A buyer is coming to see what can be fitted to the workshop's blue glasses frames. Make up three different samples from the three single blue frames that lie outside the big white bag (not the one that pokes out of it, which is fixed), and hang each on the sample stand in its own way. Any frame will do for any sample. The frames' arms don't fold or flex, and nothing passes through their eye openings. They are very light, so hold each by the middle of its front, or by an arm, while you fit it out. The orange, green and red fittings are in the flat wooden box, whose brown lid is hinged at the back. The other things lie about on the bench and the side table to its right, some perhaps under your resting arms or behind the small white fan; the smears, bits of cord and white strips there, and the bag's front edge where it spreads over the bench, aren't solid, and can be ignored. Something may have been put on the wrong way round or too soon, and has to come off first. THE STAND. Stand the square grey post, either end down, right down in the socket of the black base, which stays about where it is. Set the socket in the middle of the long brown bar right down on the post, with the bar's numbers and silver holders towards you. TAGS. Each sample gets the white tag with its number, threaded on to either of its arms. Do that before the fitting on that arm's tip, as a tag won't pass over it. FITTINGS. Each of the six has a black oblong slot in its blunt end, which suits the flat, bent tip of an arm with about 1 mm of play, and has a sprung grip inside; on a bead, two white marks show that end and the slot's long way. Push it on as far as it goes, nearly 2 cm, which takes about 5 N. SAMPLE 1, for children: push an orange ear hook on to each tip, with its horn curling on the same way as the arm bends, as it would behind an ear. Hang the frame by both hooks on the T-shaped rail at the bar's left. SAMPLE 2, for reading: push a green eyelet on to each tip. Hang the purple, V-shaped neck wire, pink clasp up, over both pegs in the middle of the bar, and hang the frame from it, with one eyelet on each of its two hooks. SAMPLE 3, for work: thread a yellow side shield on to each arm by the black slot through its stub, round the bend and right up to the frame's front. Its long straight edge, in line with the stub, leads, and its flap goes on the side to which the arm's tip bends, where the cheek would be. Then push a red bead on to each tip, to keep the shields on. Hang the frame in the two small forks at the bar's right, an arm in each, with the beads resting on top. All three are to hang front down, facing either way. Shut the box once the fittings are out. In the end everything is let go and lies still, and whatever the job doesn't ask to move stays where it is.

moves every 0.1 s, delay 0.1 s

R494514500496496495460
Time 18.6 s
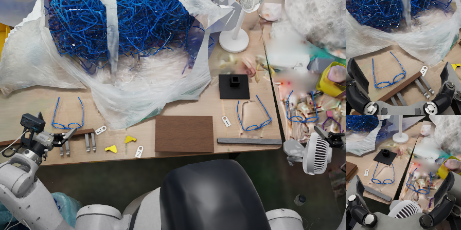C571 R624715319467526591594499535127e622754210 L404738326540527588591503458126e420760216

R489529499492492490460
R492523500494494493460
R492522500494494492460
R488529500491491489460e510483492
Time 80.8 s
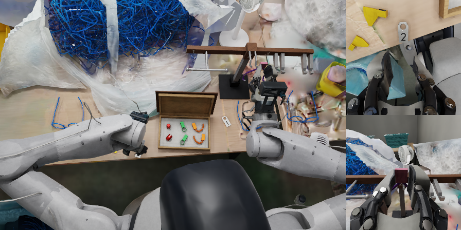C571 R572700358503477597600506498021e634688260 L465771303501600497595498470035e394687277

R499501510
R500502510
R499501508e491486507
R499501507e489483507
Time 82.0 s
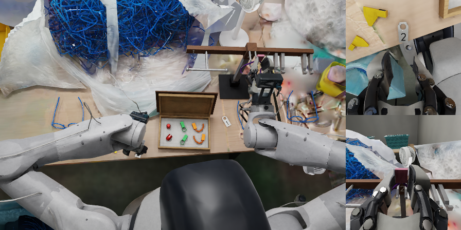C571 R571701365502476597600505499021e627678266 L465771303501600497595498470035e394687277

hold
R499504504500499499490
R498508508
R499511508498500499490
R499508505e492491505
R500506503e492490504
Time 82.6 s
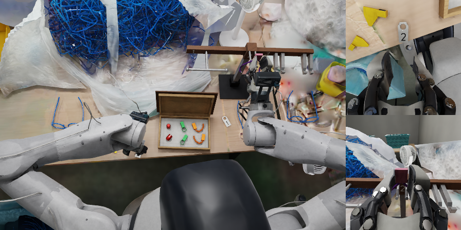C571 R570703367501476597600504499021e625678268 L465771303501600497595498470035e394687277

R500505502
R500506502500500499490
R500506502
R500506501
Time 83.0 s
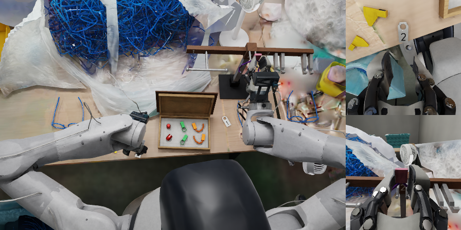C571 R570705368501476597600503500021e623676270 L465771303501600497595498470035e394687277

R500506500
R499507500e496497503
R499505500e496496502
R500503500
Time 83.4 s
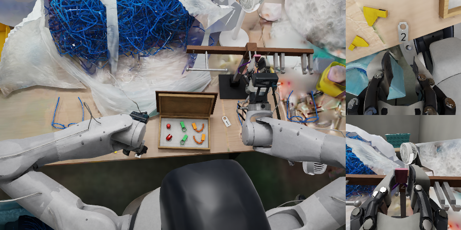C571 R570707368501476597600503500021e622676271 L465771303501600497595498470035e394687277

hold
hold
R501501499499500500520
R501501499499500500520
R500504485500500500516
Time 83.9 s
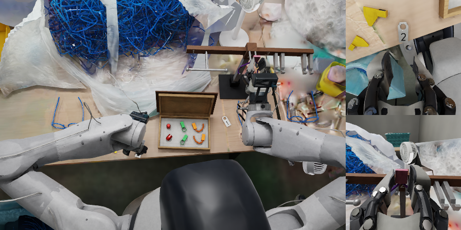C571 R570707368501476597600502500023e622676271 L465771303501600497595498470035e394687277

R499508472
R499512466499499500500
R500512466498498499500
R502515476495493495500
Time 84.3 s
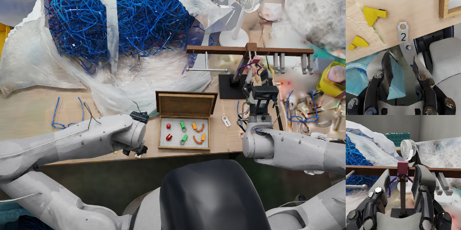C571 R570710359500476597600502500039e625677268 L465771303501600497595498470035e394687277

R504518486492488491500
R509518492492488489500
R510517493492489488500
R510517494492489488500
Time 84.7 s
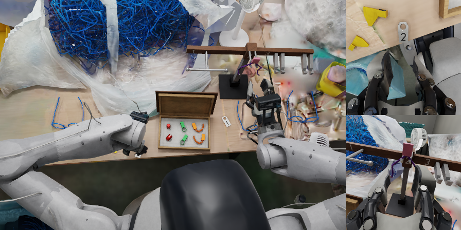C571 R570717352480488597598491519039e626668258 L465771303501600497595498470035e394687277

R510516495492488488500
R510517495492488488500
R511517495493489488500e488484491
R510518495492488489500e490488494
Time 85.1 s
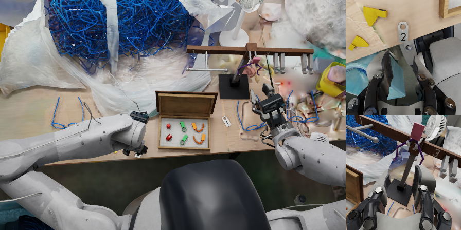C571 R572725349460504592589478539039e619658252 L465771303501600497595498470035e394687277

R509517495492488489500
R510516496493488488500
R509517496493488489500
R509518496492488489500
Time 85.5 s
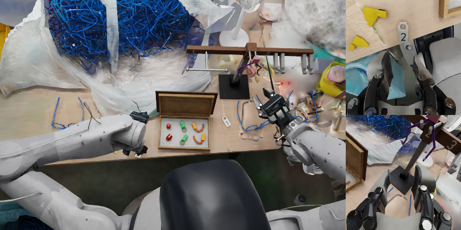C571 R574731347447519583577472556039e615653251 L465771303501600497595498470035e394687277

R508520495492488488500
R508519495492488488500
R508519495492487489500
R508518495492487489500e497503510
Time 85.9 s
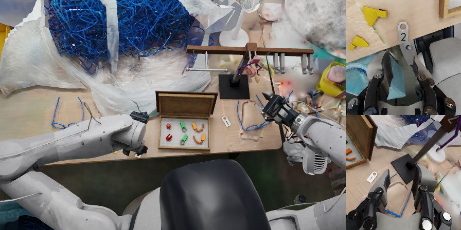C571 R576739344436539566557468575039e610651255 L465771303501600497595498470035e394687277

R508519495492487489500e498504510
R506517496493487489500
R505517496492487489500
R505517496492487489500
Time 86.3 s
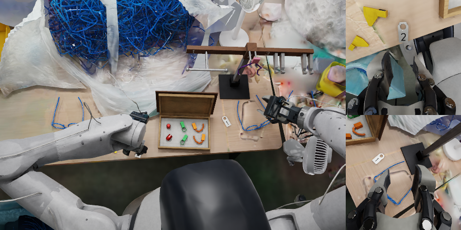C571 R579747341433557547536470588039e608652260 L465771303501600497595498470035e394687277

R505518496493487489500
R505518495492487490500
R505518495492486490500
R505518495492486489500e496510517
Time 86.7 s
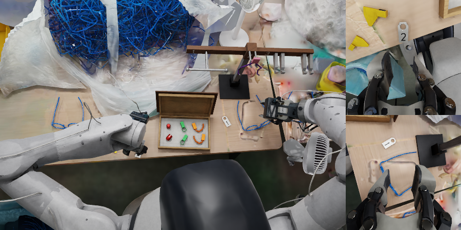C571 R582754339436572526514477596039e604654267 L465771303501600497595498470035e394687277

R504518495492487489500e495510517
R503517496493487490500
R504518495492486490500
R504517495493487491500
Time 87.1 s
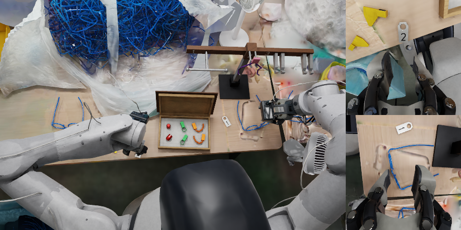C571 R584761336445584505491488599039e601658274 L465771303501600497595498470035e394687277

R503515497494490492500
R502512497495492494500
R500507499497495497500
R500506499498496497500e486503510
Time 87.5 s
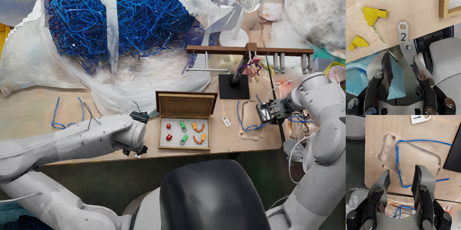C571 R586766334455589492477497597039e596661280 L465771303501600497595498470035e394687277

R500506498498495497500e483503511
R503507497497496496500
R504508497497496496500
R502507497497496496500
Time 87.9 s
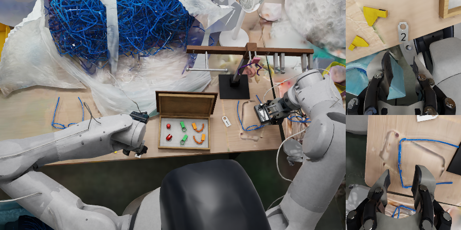C571 R587769334459590486472502596039e592662283 L465771303501600497595498470035e394687277

R501507497497496497500
R500504498498497498500
R499502499e491502505
Re492501504
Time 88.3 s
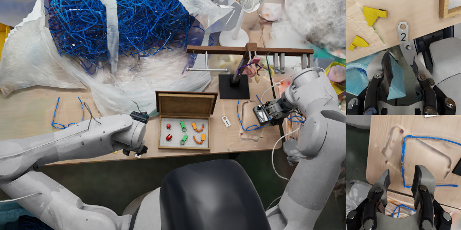C571 R587770333464591482468506594039e590664285 L465771303501600497595498470035e394687277

hold
hold
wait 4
R500513500500500500506
R499524500500499500506
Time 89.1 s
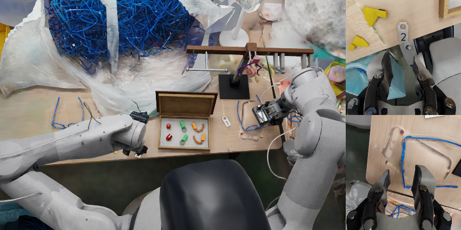C571 R587771333464592482467506594040e588665286 L465771303501600497595498470035e394687277

R499526498
R498520500
R499514500
R499511500
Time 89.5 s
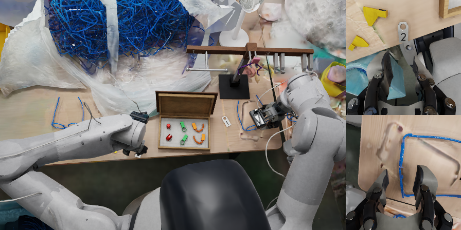C571 R587780333464592481467506594044e588669289 L465771303501600497595498470035e394687277

R499510500
R499509500
R500507500
R500506501
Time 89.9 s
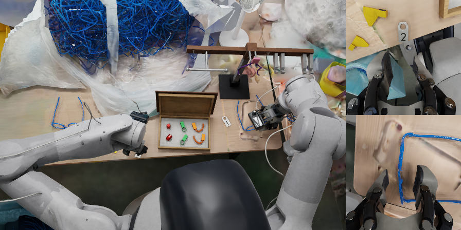C571 R587784333464592481466506594044e589672290 L465771303501600497595498470035e394687277

R499506501
R499506500
R499506500
R500503500
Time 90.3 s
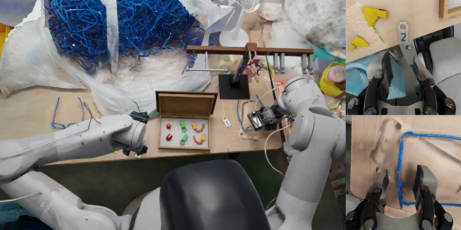C571 R587786333464592481466506594044e589673291 L465771303501600497595498470035e394687277

hold
hold
hold
R499500501500500500460
R499500501500500500460
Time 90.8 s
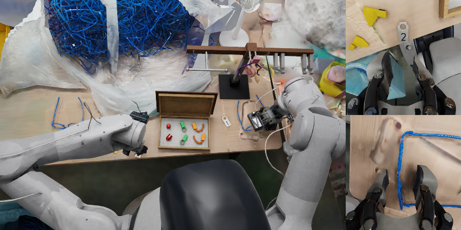C571 R587787333464591481467506594038e589673291 L465771303501600497595498470035e394687277

R500500500500500500469
R500501499500500500483
R500501499500500500483
R500500499500500500483
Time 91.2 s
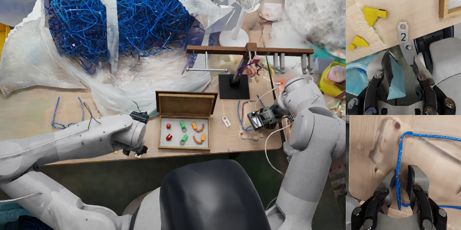C571 R587786333464592481466506594017e589673291 L465771303501600497595498470035e394687277

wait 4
L501513500
L501523500
L500526497
L500522498
L499517498
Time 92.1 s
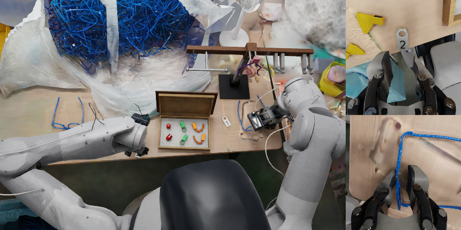C571 R587786333464592481466506594017e589673291 L466778304501600498595498470035e395690279

L499514498
L500511499
L500510499
L499507499
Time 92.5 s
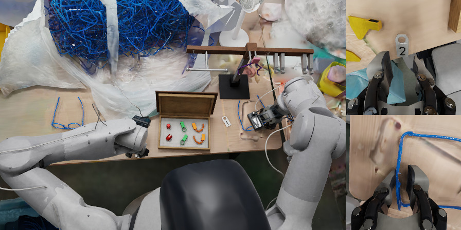C571 R587786333464592481466506594017e589673291 L466783303501600497595498470035e396692280

L499505499
L500505500e503497504
L500505499e504497504
L499503501
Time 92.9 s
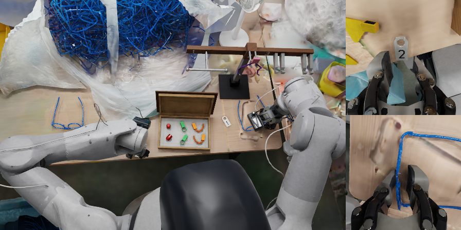C571 R587786333464592481466506594017e589673291 L466786303501600497595498470035e396693281

L499502501
L500502501
L500503500
L500503500
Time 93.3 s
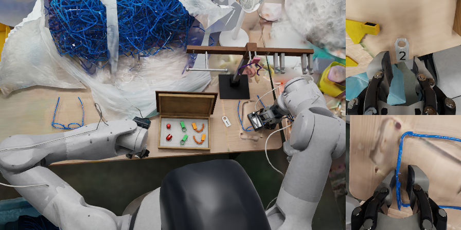C571 R587786333464592481466506594017e589673291 L466786303501600497595498470035e397692281

L499503499
L500502499
hold
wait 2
L499500500500500501464
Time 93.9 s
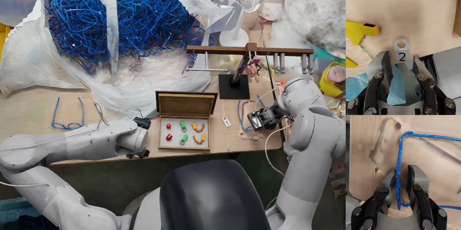C571 R587786333464592481466506594017e589673291 L466787303501600497595498470035e397692281

L499500500500500501464
L500500500500500500478
L500500500500500500481
L499499501500500500481
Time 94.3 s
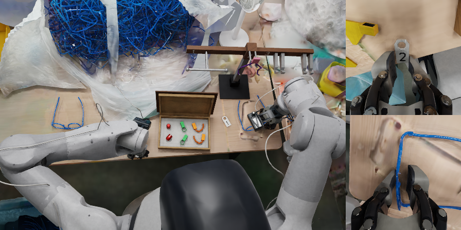C571 R587786333464592481466506594017e589673291 L466787303500600497595499470020e397693281

L499499501500500500481
R500476500 L500477500
R500453500 L500455500
R492446494503496499490 L509445506501500497490
R482452483505492499490 L516447507500500495490
R476466478506491499490 L519457507500501493490
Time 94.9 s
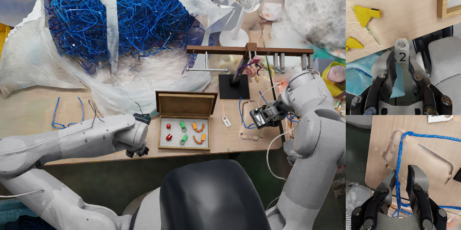C571 R584771330465592481463505593017e587662284 L468771302502600494595496470020e396686279

R475476481507490499490 L520466508500501493490
R474481480506490500490e493475472 L520470506499500493490
R483486487504493500490e499484481 L514479505500501495490
R481488489504492501490 L514479505500501495490
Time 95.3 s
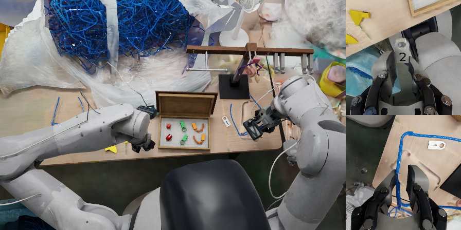C571 R575761322468594485451498587017e581650273 L475758304511599492594487469020e397682279

R476488487506490500490 L519473503498501494490e506486502
R471485484507488499490 L523468505499501493490e508484503
R470487485507488500490 L522469507500501493490
R470489488507488500490e494488478 L523470506499501493490
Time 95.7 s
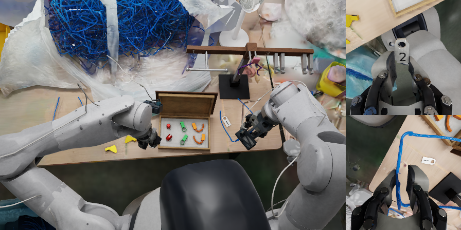C571 R565757316470595488439491579017e578644265 L483748304520597488592477469020e399678280

R472491489506489499490e496491481 L521472505499501493490
R469492491507487500490 L515492502500501496490
R466495493508485500490 L510511499e506497505
R474497495506489499490 L507515495e506497504
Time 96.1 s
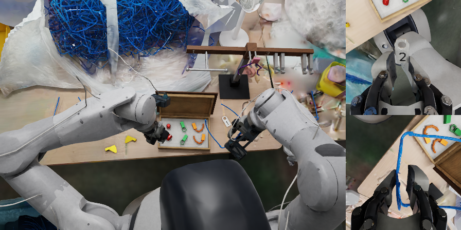C571 R554754312471595492428484568017e576641258 L490740306527595488590470468020e401677282

R473499497506489499490 L501508497
R467501499508486500490
R473502499506489500490e498500499
R475505502506490500490e499502505
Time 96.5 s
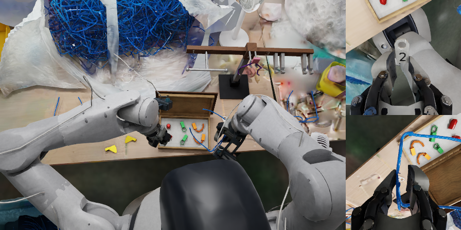C571 R541753311473596497416478550017e571639256 L492745305527595487590470468020e403676283

R472507504506488500490 Le502492498
R473508502505489499490 Le502490498
R479508506505491499490
R484508507504493500490
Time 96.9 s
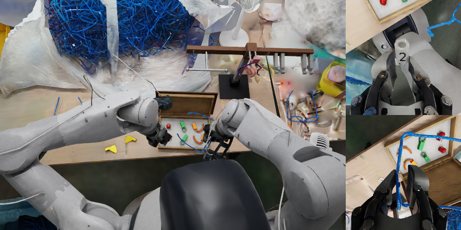C571 R531756312474596501410475537017e569640257 L492744305527595487590470468020e403674282

R488508507503494500490e500505512
R490506505502495500490e502505511
R490504504501497500490
R493504504501498500490
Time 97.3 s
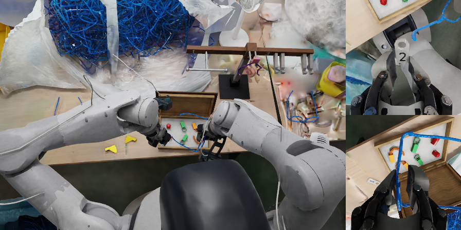C571 R525759314473596503408473527017e568642262 L492744305527595487590470468020e403674282

R494504504502498500490 Le502492498
R495503503502497500490 Le503491498
R495503503501497499490
R495503503e504503507
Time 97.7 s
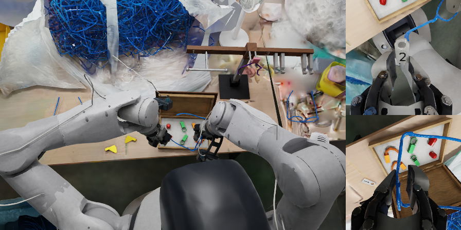C571 R523760315473596504407473524017e567643263 L492744305527595487590470468020e403672282

R496502503501498500490e506503506
R496501501
R499500501
hold
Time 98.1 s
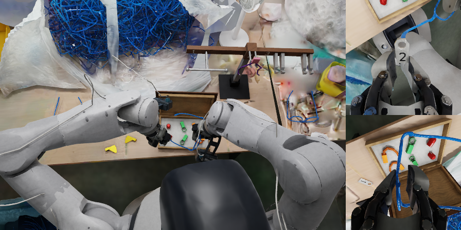C571 R522761316473596505406473522017e567644265 L492744305527595487590470468020e404672282

hold
L502502499501500501490
L503505498502500502490
L502507497500500501490
L502508497498499499490
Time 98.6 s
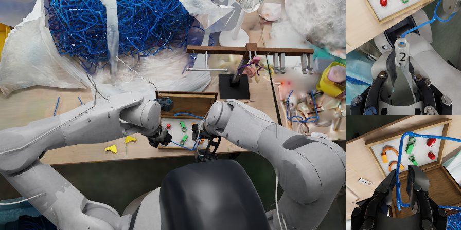C571 R522761316473596505406473522017e567644265 L493745305526596489590472467020e404672282

L503511497494496494490
L504512497492494490490
L504510498490491489490e487516495
L504508498489490489490
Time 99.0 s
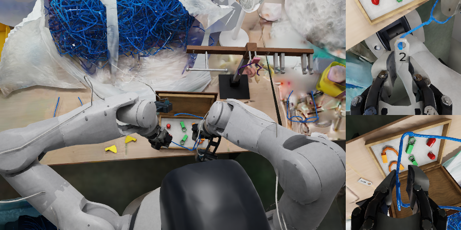C571 R522761316473596505406473522017e567644265 L495749303536592483588461475020e402676282

L503508499489491490490
L503508499489491490490
L505509498491493492490
L505509498494496495490
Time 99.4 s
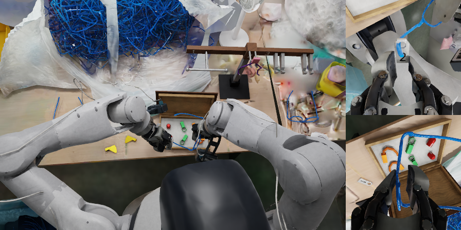C571 R522761316473596505406473522017e567644265 L497751303552582475583445492020e398682280

L505508498496497497490
L502505499498498498490
L502504498498499498490
L504504498497498498490
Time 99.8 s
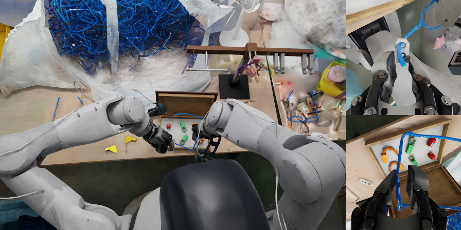C571 R522761316473596505406473522017e568644265 L499753302556578474581441497020e397685280

L505504497497498497490
L505504497497499497490
L505504497497499497490
L502503499
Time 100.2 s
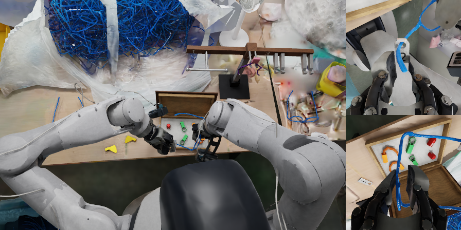C571 R522761316473596505406473522017e568644265 L501755301560575472579438501020e397686280

hold
hold
hold
hold
hold
